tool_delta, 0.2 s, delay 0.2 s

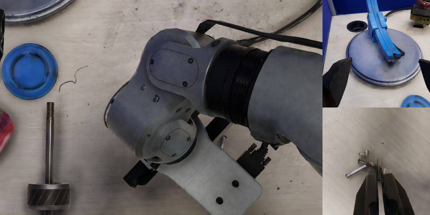R 13 680 -24, 28 93 -25, -70 2 -71, 3. L -221 602 124, 26 31 91, 96 -2 -26, 82. Camera 694, -4 100 5, 100 4 0

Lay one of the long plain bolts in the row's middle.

R506501486499500500497 L500500500500500500500
